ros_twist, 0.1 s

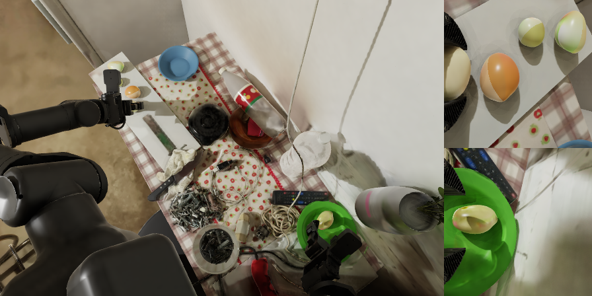R 465 -182 89, 57 16 -81, 23 -97 -3, 65. L 160 610 26, 24 39 -89, 85 -53 0, 58. Camera 194 23 1063, 15 22 -96, 82 -57 0

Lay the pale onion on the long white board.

right_twist: {linear: {x: 0.042, y: 0.024, z: -0.076}, angular: {x: 0.07, y: 0.00, z: 0.12}}
right_gripper: {position: 0.060}
left_twist: {linear: {x: 0.000, y: 0.000, z: 0.000}, angular: {x: 0.00, y: 0.00, z: 0.00}}
left_gripper: {position: 0.079}
